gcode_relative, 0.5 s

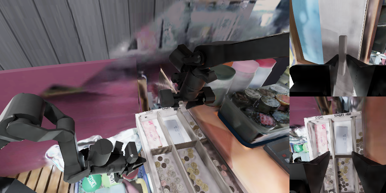R 340 -172 77, 23 9 -97, 24 -97 -3, 46. L 198 -36 -97, 33 -85 -41, 14 -38 91, 13. Camera -57 -70 454, 76 7 -64, 9 -100 0

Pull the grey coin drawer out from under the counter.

T1 G91 G1 X-0.2 Y10.2 Z-10.6 A-0.5 B1.5 C0.4 S45.0
T2 G91 G1 X-3.8 Y10.5 Z2.7 A-0.1 B0.2 C-0.5 S33.2
